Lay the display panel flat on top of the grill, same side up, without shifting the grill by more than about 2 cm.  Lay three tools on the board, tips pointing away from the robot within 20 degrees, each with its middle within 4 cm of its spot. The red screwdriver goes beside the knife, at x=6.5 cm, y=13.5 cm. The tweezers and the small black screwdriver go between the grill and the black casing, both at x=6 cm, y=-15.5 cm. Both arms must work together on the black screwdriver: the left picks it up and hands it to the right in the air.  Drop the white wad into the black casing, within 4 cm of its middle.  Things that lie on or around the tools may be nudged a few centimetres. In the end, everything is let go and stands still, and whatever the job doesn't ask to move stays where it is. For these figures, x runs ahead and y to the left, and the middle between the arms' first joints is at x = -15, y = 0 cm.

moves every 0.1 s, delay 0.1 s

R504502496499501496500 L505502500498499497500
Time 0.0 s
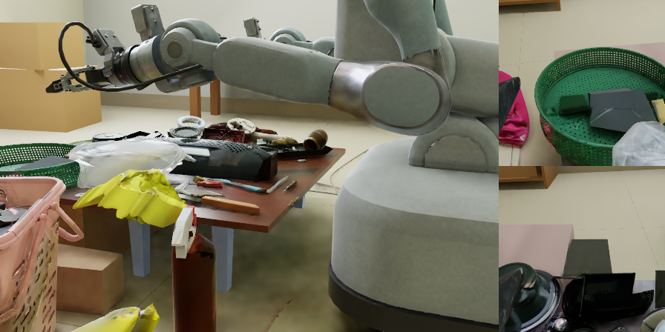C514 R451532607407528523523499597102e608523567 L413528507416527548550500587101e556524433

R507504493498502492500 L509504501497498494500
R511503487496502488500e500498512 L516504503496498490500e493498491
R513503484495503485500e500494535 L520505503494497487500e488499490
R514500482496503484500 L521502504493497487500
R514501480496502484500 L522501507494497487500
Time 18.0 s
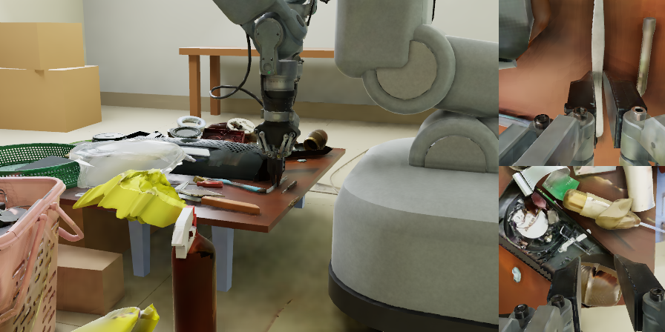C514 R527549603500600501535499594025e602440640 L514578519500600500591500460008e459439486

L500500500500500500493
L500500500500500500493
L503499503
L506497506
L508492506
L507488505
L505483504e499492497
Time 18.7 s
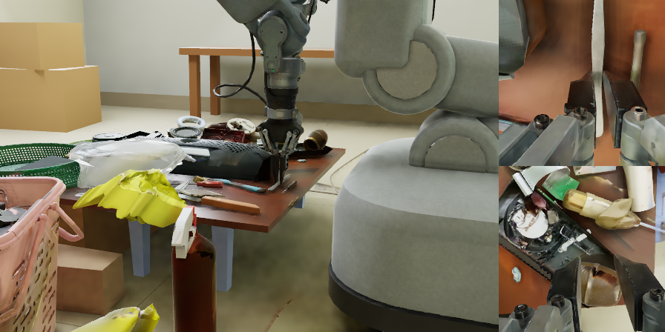C514 R527549603500600501535499594025e602440640 L516577520500600499592500460008e459439488

L504480504e499488496
L502486503
L501494502
hold
hold
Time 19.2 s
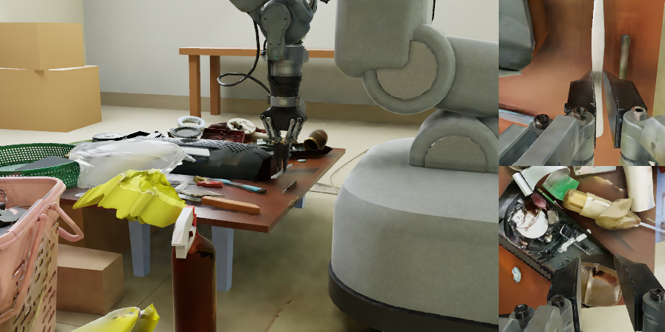C514 R527549603500600501535499594025e602440640 L517571521500600499591500460008e459436487

L505496509500499500493
L510493518500498500493
L510493523501491500493
L508495519501485500493
L507497518501482500493
L508498518501482500493e498523496
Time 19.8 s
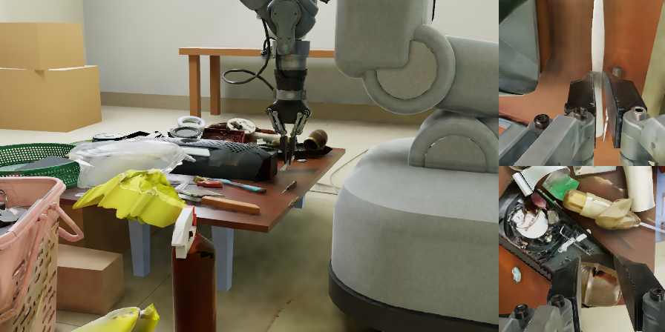C514 R527549603500600501535499594025e602440640 L520569527499600499596500472008e461437491

L508499518501482500493e498528493
L509499517501481499493
L508499518501481499493
L507500519501481499493e501533493
L507500519500481500493e501542488
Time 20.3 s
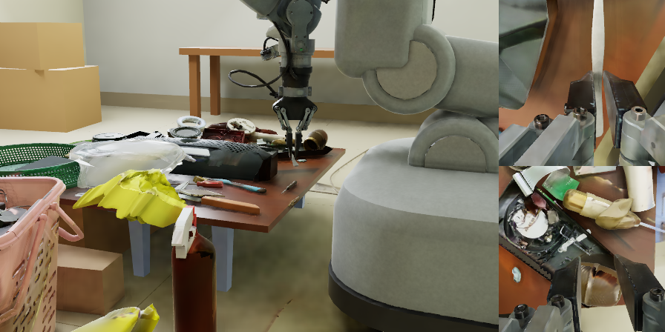C514 R527549603500600501535499594025e602440640 L523568536499600500600501508008e461449490

L509501517500481499493
L509500519501481499493
L507500518501481499493e507534494
L506500518501481499493e508538492
L508501517500481499493
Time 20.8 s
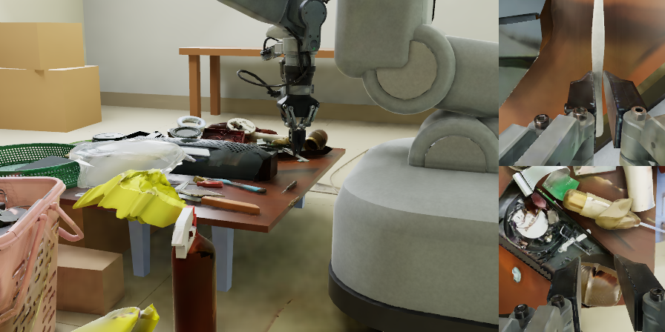C514 R527549603500600501535499594025e602440640 L526568544499600500592501540008e463464488

L505500518500481500493
L503500519501481500493e510522502
L499502517501481499493e509523498
L499503517500481499493
L494504516500481500493
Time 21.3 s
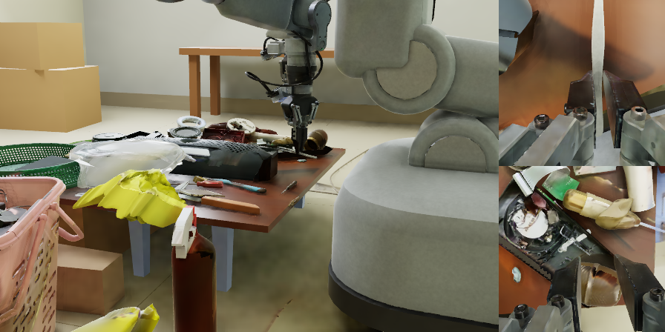C514 R527549603500600501535499594025e602440640 L527569553500600500573500568008e467476488

L494504516500481500493
L494508511500481499493
L496511510500483499493
L497508505500489500493
L498507503500493500493
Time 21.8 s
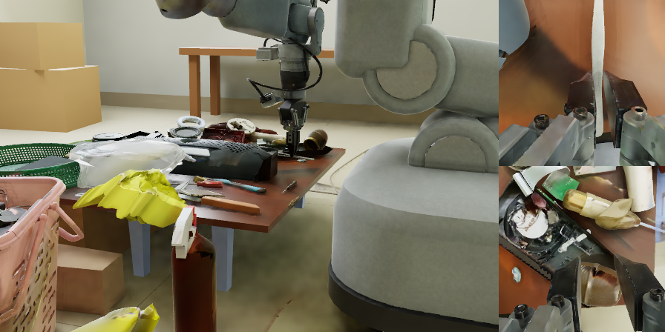C514 R527549603500600501535499594025e602440640 L524572558500600500549500587008e470482488

L500507503501495500493
L500509503501495500493
L500506500500497500493
L499506499
L499507501
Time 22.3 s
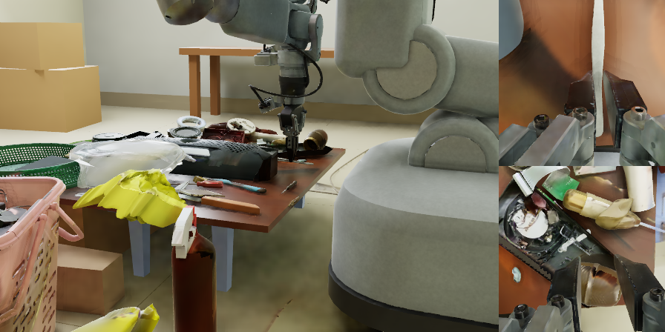C514 R527549603500600501535499594025e602440640 L524575559500600501542499591008e471485488

L499509501
L500506500
L501503500500500500514
L501501500500500500512
L501500500500500500510
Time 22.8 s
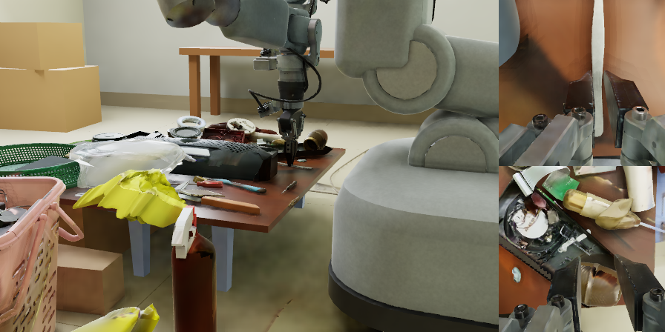C514 R527549603500600501535499594025e602440640 L524578559500600501542500591013e472485487

hold
hold
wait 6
L499488499
L498475498500501499500
L495458497499505499509
